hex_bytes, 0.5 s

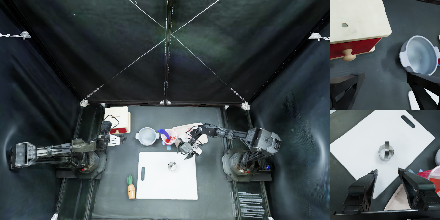R 124 1105 246, -47 74 -48, -74 -3 67, 46. L -246 1100 352, 46 75 47, 89 -41 -21, 62. Camera 1212, 2 90 44, 100 -2 0

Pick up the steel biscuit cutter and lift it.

84F80989C7CF84A86C3E5800800800800800800000
